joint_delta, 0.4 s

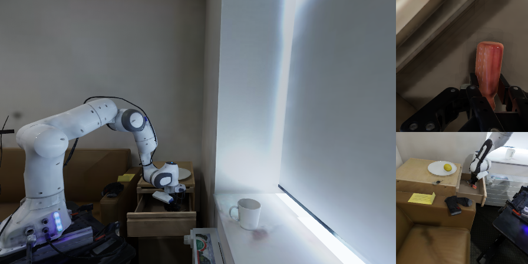R joints 1 66 -3 -97 10 163 -10, 601 -33 47, 0 1 -100, 1 100 1, 29. Camera -200 -848 732, 79 60 -13, 61 -79 2

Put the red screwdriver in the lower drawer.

R508490492490500500505519
